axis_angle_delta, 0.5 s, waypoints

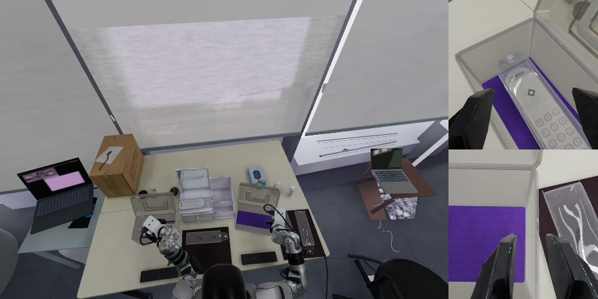R 317 -265 88, 66 -15 -74, -23 -97 0, 24. L 315 325 121, 45 68 -58, 84 -55 2, 62. Camera -46 6 1071, 65 -4 -76, -7 -100 0

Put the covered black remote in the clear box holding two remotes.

right position: -3.0 0.5 3.5; rotation: -0.08 -0.48 0.87 17.4; gripper: 3.4
left position: -0.3 -3.4 -0.4; rotation: 0.15 -0.11 -0.98 24.6; gripper: 6.6
